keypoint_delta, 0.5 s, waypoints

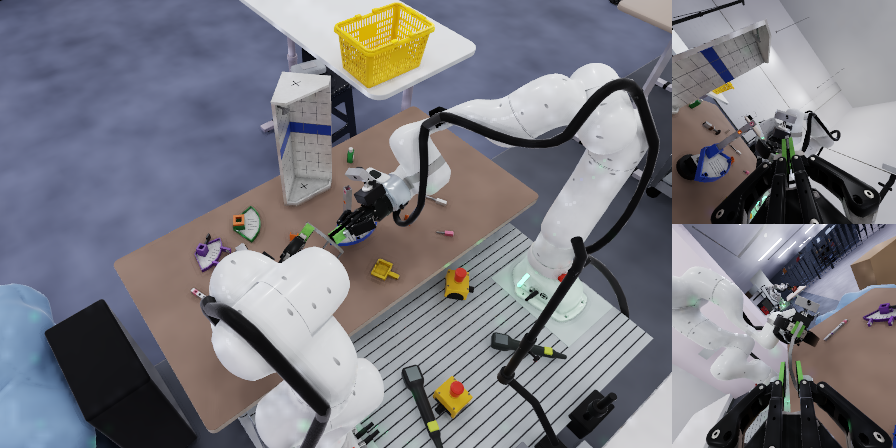R -1 964 736, -76 13 -63, -48 55 69, 20. L -71 936 734, 58 -40 71, 5 -85 -52, 5. Camera 1171, 0 78 63, 100 0 0

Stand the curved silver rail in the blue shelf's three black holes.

R489502492499501503503496496 L500500500500504503500495497
